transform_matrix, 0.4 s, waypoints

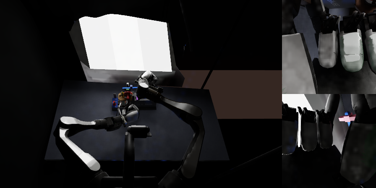R 545 -102 223, 1 -26 -96, -100 -4 0, 25, tips 29 99 70, 32 49 74, 19 75 5, 35 73 -7, 50 72 -24. L 497 57 63, 66 -2 -76, 5 -100 7, 10, tips 38 -94 64, 37 -58 67, 19 -76 8, 34 -73 -5, 46 -74 -24. Camera -130 -3 1137, 57 -1 -82, 0 -100 2
right matrix: 0.035 -0.999 0.007 0.545 -0.964 -0.035 -0.264 -0.102 0.264 0.003 -0.964 0.223; gripper: 0.025; thumb: 0.029 0.099 0.070; index: 0.032 0.049 0.074; middle: 0.019 0.075 0.005; ring: 0.035 0.073 -0.007; little: 0.050 0.072 -0.024
left matrix: 0.753 0.055 0.655 0.497 0.088 -0.996 -0.018 0.057 0.652 0.072 -0.755 0.063; gripper: 0.010; thumb: 0.038 -0.094 0.064; index: 0.037 -0.058 0.067; middle: 0.019 -0.076 0.008; ring: 0.034 -0.073 -0.005; little: 0.046 -0.074 -0.024

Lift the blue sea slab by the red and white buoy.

right matrix: 0.045 -0.999 0.013 0.545 -0.964 -0.047 -0.261 -0.101 0.261 0.000 -0.965 0.223; gripper: 0.031; thumb: 0.029 0.099 0.069; index: 0.032 0.050 0.073
left matrix: 0.750 0.058 0.659 0.501 0.090 -0.996 -0.014 0.054 0.656 0.069 -0.752 0.063; gripper: 0.000; thumb: 0.038 -0.095 0.064; index: 0.037 -0.057 0.067
